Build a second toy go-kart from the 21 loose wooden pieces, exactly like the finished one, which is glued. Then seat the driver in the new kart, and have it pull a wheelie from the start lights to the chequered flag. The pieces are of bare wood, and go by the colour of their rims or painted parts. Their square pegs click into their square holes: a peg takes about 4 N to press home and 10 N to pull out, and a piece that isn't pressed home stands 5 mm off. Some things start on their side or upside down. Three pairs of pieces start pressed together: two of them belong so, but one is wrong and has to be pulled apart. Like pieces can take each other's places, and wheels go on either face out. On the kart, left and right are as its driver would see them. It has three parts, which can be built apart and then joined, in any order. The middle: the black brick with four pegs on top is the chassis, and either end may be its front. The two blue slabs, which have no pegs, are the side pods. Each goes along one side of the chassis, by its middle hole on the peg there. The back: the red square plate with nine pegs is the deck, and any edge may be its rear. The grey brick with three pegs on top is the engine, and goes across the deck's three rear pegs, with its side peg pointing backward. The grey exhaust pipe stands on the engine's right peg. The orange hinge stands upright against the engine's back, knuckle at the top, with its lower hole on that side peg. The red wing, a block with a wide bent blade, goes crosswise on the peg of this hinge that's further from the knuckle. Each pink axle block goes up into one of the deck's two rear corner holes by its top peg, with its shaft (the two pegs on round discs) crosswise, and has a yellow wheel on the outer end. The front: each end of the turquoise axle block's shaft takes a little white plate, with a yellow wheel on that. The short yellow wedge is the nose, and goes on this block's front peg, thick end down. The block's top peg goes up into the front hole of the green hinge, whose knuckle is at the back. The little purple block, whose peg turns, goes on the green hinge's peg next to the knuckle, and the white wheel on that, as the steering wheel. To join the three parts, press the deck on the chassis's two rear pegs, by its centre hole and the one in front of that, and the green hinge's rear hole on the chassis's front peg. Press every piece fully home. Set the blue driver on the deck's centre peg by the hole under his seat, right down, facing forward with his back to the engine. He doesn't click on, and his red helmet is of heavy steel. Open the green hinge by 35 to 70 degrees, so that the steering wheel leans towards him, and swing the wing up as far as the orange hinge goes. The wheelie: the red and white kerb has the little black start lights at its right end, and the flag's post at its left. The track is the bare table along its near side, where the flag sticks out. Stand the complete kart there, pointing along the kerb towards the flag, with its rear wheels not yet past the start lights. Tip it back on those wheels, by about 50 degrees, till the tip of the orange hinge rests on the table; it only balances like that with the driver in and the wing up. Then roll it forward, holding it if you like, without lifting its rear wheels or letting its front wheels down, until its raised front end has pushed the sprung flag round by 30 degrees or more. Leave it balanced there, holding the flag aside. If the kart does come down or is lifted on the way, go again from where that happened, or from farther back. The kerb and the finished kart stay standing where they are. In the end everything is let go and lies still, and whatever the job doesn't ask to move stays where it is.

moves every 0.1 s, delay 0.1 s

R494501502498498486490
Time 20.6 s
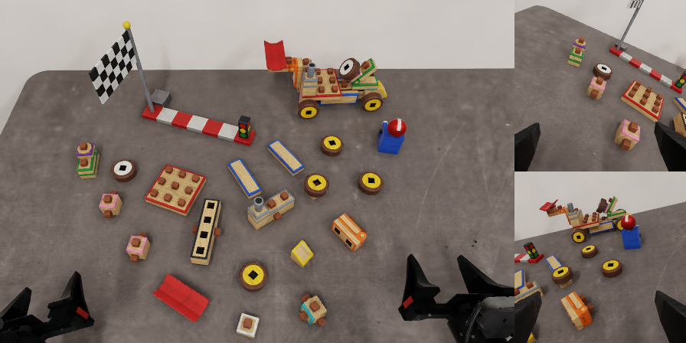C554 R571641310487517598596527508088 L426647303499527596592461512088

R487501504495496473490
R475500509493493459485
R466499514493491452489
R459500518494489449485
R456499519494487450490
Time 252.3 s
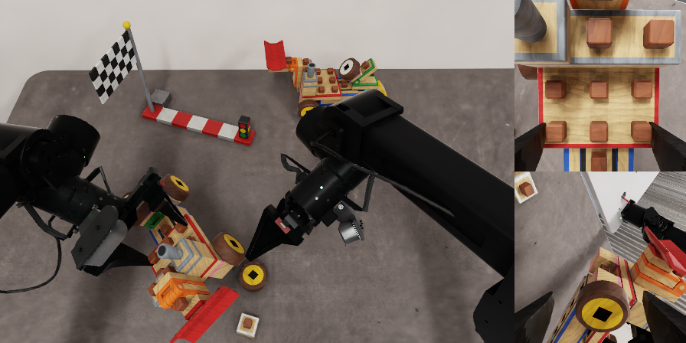C554 R503629309431558456475425439068 L468634313566575494435553445077

R513522514529485480500 L449502489493487507490
R501541512532480476500 L450502489492486507490
R495550514533479475500 L450501490492486507490
R491557514530479474500 L450500492491484507490
R490560514528479474500 L451498493492483508490
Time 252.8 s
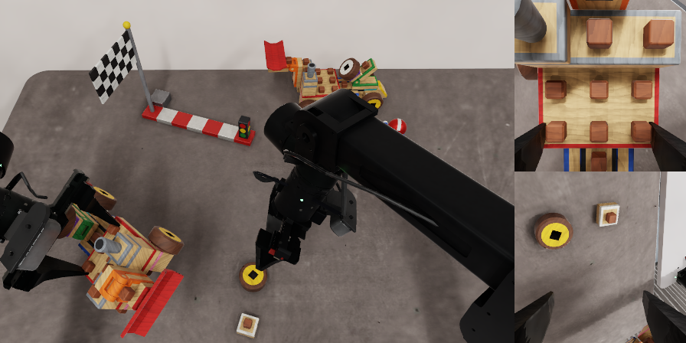C554 R504643312464590474481466408068 L444633311559581503448541425077

R492561513525479475500 L451496495491480507490
R494560512522480476500 L451496496490477507490
R498543512515488485500 L453495502489472507490
R501528511509495493500 L454494506489468507490
R503511512505499498500 L462491514489462505490
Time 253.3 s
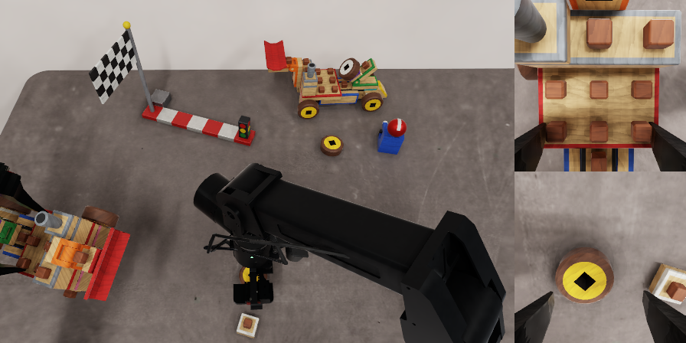C554 R500669313499600496504496400068 L421629313547587516479529407077

R503504509504500499500 L468490520490457505490
R503500507503500499500 L485488529492454503490
R503499507503501499500 L496487535494453502490
R503499507503501499500 L510487538496457500490
R503499507503500499500 L514488539498459500490
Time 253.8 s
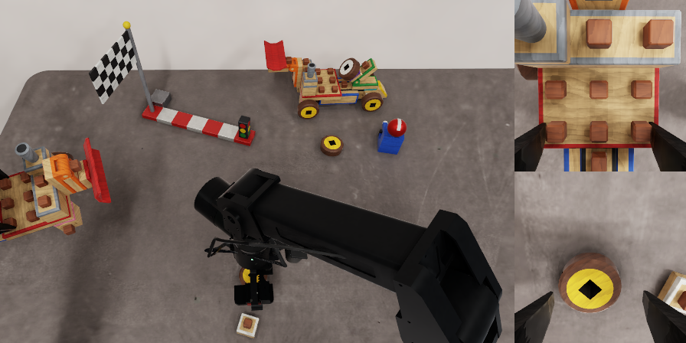C554 R500671314499600497505497400068 L412623324529591530535519408077

R502499506 L519489537500464501490
R501499503 L521489537501467502490
R500499502 L523488537502470502490
L523489537504471502490
L516490531504475503490
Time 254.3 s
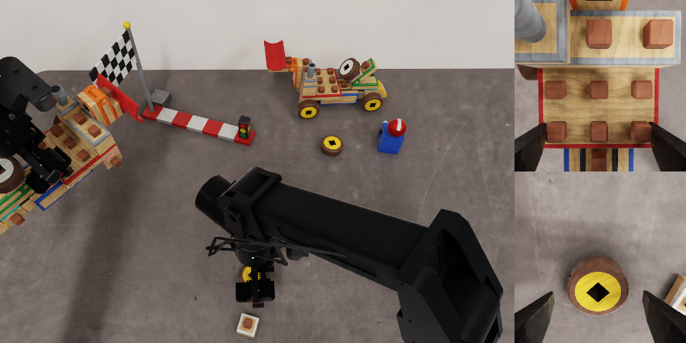C554 R501671315500600500505500400068 L426618341514591538577515437077

L510491526504479503490
L498494516504486505490
L491497508503492506490
L487497506503496507490
L488497507503497507490
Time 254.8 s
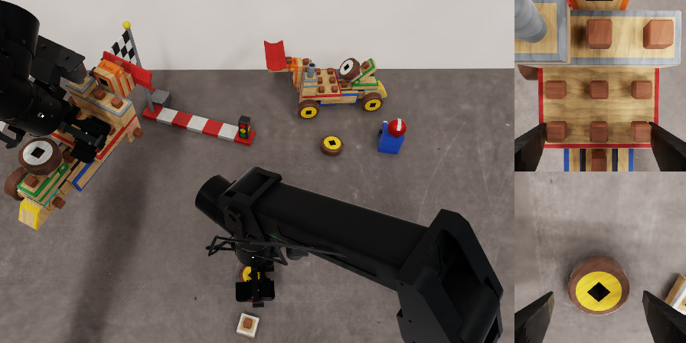C554 R501671315500600500505500400068 L435615349506591541590513458077

L489497507504497506490
L489498507504497506490
L491498506503498505490
L494498503502499504490
L497499502
